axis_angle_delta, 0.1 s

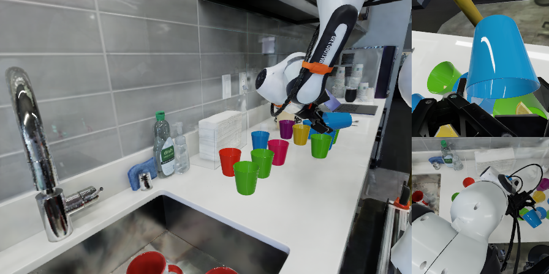R 310 -454 136, -46 -72 -52, -51 70 -51, 78. Camera 103 470 375, 63 -71 -31, -75 -66 -4

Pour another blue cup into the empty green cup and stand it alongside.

position: 0.0 3.6 0.2; rotation: -0.28 -0.80 -0.53 25.3; gripper: 3.7
